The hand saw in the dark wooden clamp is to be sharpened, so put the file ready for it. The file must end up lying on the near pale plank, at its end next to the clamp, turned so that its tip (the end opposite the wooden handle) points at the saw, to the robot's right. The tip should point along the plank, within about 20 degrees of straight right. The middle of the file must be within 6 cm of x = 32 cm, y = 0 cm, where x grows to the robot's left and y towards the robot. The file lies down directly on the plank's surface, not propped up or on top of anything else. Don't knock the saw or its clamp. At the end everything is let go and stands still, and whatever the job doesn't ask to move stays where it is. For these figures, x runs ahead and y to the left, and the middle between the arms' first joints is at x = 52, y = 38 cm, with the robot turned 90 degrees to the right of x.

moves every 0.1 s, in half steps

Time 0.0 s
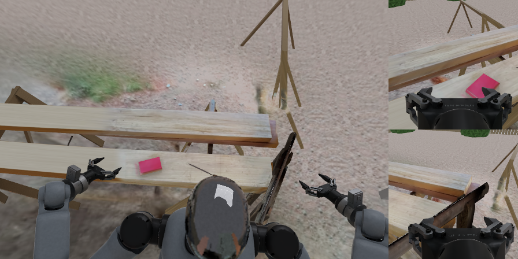C557 R631743343474558577595501532102e621709201 L411747360539561569587499451102e397711218

R473504514500494500500
R448508531498488502500
R431508538498484502500e542464529
R433508538498484502494e544454531
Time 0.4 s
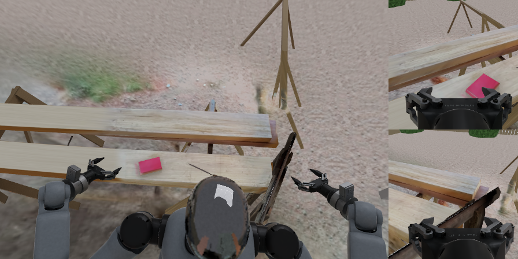C557 R622744349467558574592502539102e627707205 L411747360539561569587499451102e397711218

R434514532496484502494
R434512532496484502495
R432512532496484502500e543470545
R432510534498484500500e545466549
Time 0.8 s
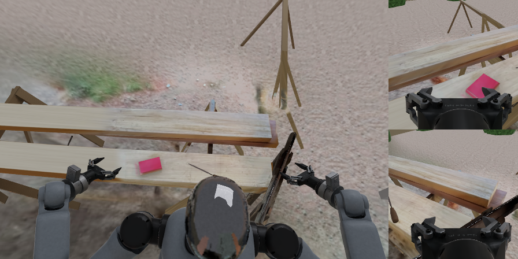C557 R608746356459560569587504549097e636701213 L411747360539561569587499451102e397711218

R432514530496484500500
R432514530496484500494
R432516530496484500494
R430514530496484500500
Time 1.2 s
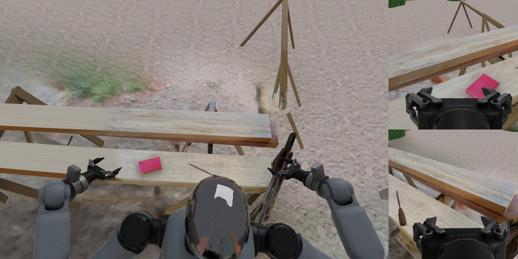C557 R597749362453561563582505557092e643699223 L411747360539561569587499451102e397711218

R430516528494484500500
R430518526494484498500e537482575
R432518526494484498500
R433522520494482496493
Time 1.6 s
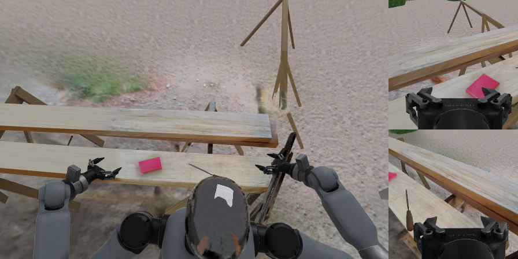C557 R582752367447564555576507565091e651696238 L411747360539561569587499451102e397711218

R435524520492482494493
R433526518490484493495
R431524514491484491494
R431524508489484489495
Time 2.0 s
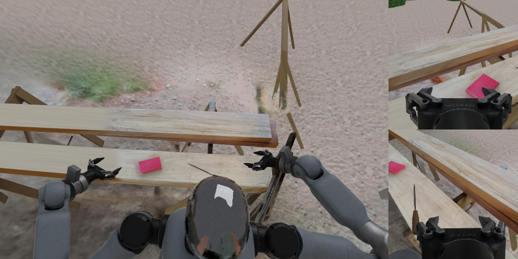C557 R567758371444571543567507574083e655693259 L411747360539561569587499451102e397711218

R431522508489484489500
R432520502487482485495
R432518496485482481500
R450510497491486485500
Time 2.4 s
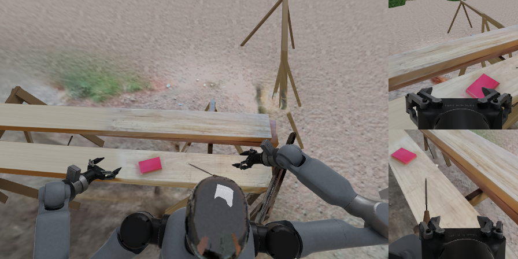C557 R553762370447580529559509581077e654685281 L411747360539561569587499451102e397711218

R463510490489488477495
R453514481486486473500
R458514473486484465493
R458516469486488467495e395356606
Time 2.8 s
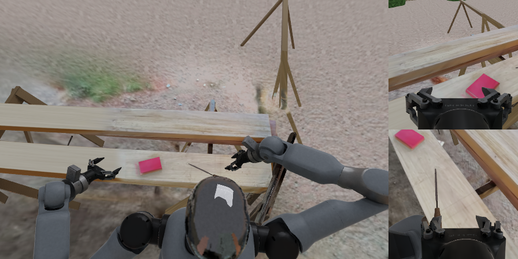C557 R544764365458589517554509584072e645665300 L411747360539561569587499451102e397711218

R468516468488488465494
R474520468488488465500
R485512483493492478500e399416546
R493514490495496480495e402430534
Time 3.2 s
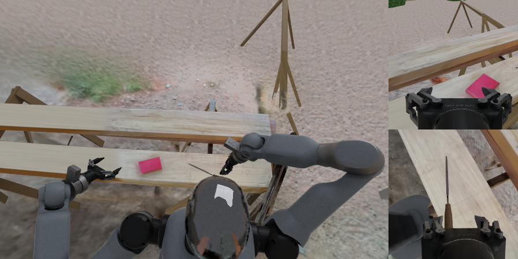C557 R538768359477597507549505587067e622642315 L411747360539561569587499451102e397711218

R495518486493498478500
R489518485495494478500
R490510493497496488500e421460515
R495510492497498490500e417458507
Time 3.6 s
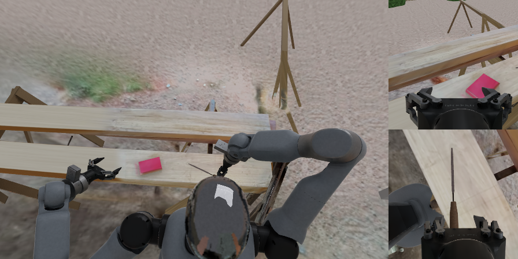C557 R536772355490599502548503588063e604633322 L411747360539561569587499451102e397711218

R502510496499500486500
R498510496499498488500
R496506496499498490500e432474502
R496506494499500492500e428472497
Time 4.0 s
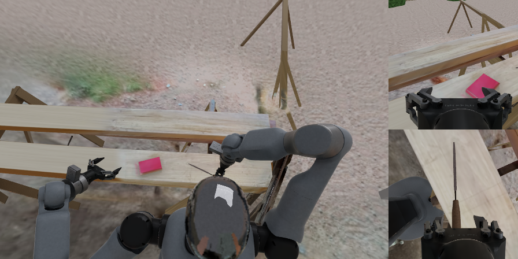C557 R535773354497600500547501588063e591628323 L411747360539561569587499451102e397711218

R502506498499498490500
R500506498499498492500
R496506496498500494500
R496504498e476496502
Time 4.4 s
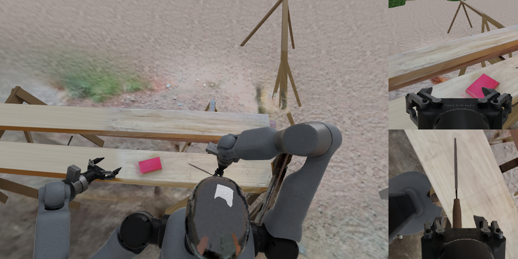C557 R535775353502600499547500588063e584627323 L411747360539561569587499451102e397711218

Re484496499
hold
hold
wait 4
R502522496500496500500
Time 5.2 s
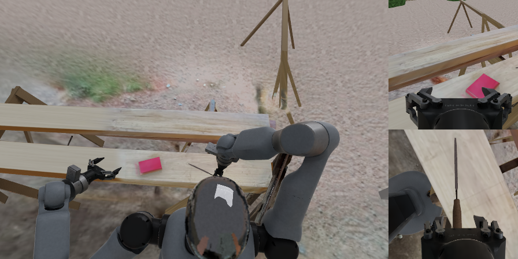C557 R535775353503600499547500588063e582626323 L411747360539561569587499451102e397711218

R504544492
R507550488498496498491
R505544490498498498491
R502530496498500500484e512528527
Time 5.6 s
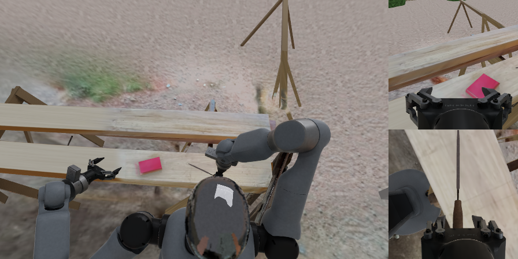C557 R536783352503600499545499589054e580631329 L411747360539561569587499451102e397711218

R502520496498500500488e519526521
R496510500500500500460
R496504498500498500462
R498502498500498500473
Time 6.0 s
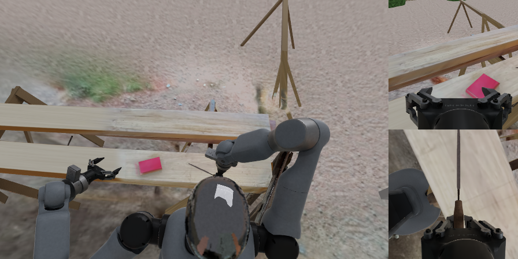C557 R536785352503600500545499589022e582633331 L411747360539561569587499451102e397711218

R498502498500500500487
R498502498500500500488
R498502498500500500488
R498486496
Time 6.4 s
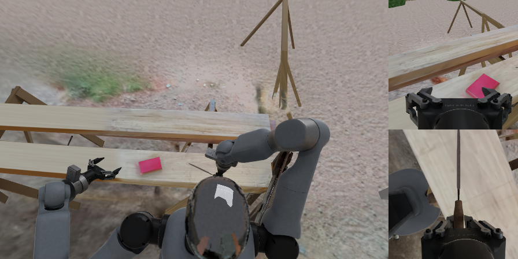C557 R536785352503600499545499589022e582633330 L411747360539561569587499451102e397711218

R498472496
R498452500
R498440500
R498460502
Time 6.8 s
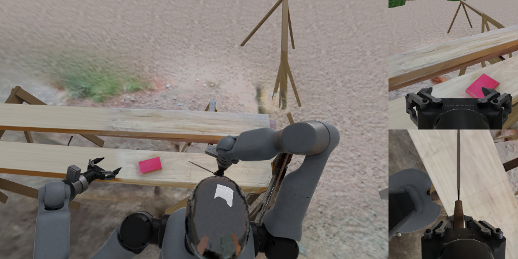C557 R536777352504600499545499589022e584628325 L411747360539561569587499451102e397711218

R498486502
hold
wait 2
R513500517500482500490
R528500534500466500490
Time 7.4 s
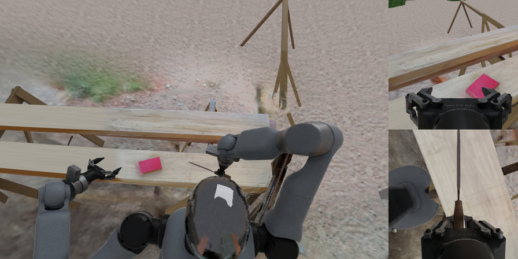C557 R537775353504600500539498592022e586628324 L411747360539561569587499451102e397711218

R537502546498466502490
R539502549498468502490e494498500
R528502536500482502490e476490496
R530500534502478498490
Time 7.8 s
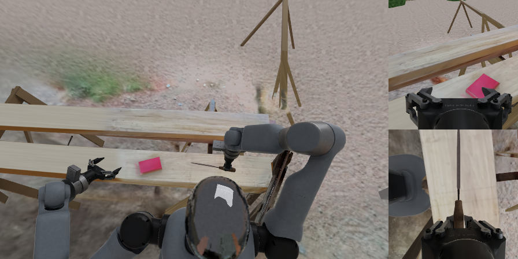C557 R543775361502600500517500599022e588629325 L411747360539561569587499451102e397711218

R526500530500470498490
R517502523500480500490
R507504510500464500490e518512507
R504504500500442500490e526516508
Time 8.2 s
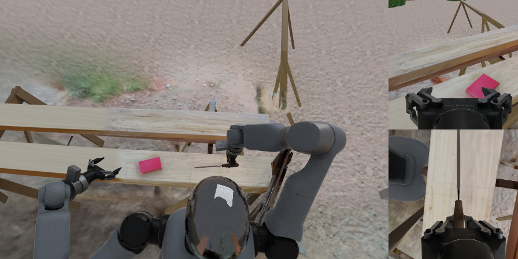C557 R548775366503600502486499599022e589630325 L411747360539561569587499451102e397711218

R494502498498426502490
R494502496498416500490
R498502498500414500490e535524510
R502500498500414500490e555532512
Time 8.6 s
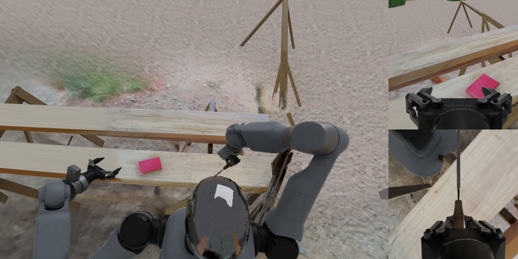C557 R549775366503600504430499571022e593632326 L411747360539561569587499451102e397711218

R492504494496414504490
R492504494496414502490
R496502498500414500490e536528508
R496502498500412500490e550536509
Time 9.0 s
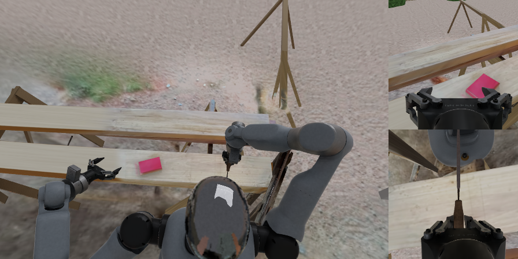C557 R550775367501600504401501512022e600636327 L411747360539561569587499451102e397711218

R491504491496414502490
R492502494496414502490
R494502494498414502490e546540507
R494504494498414502490
